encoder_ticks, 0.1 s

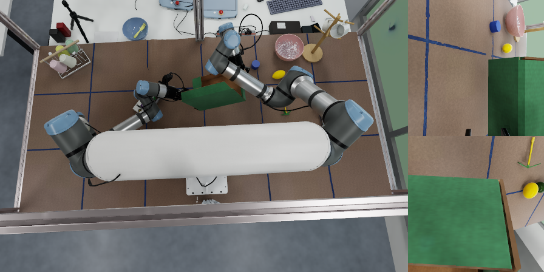R joints 53 -23 79 -176 128 14, 446 -219 356, -69 -30 -66, 5 -93 37, 10. L joints -41 -118 -87 -170 -127 -101, 444 74 229, 2 -84 -55, 2 -55 84, 38. Camera -148 13 1628, 24 0 -97, -5 -100 -1
2655,1784,2949,43,3507,2212,10,1587,701,1053,110,608,904,38

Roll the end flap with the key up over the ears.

2651,1773,2950,60,3516,2212,0,1591,702,1061,109,611,910,38
